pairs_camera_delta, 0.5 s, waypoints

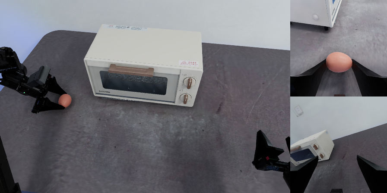R 301 98 479, -5 -68 73, 93 23 29, 88. L -296 17 746, 75 41 51, 2 76 -65, 57. Camera 611, 0 -64 -77

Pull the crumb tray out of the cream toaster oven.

L: position x=+1 y=+5 z=+2 rotation rx=-0.6 ry=+0.7 rz=-0.6 grip=+23
